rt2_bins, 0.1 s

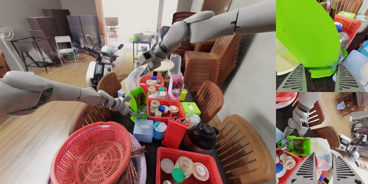R 693 23 447, 53 46 -71, 55 46 70, 55. L 671 53 105, 40 -55 -73, -81 -59 0, 104. Base. Camera 53 25 746, 81 1 -58, 1 -100 1

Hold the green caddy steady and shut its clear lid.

0 124 125 127 128 128 128 138 128 128 128 128 128 128 40 128 128 128
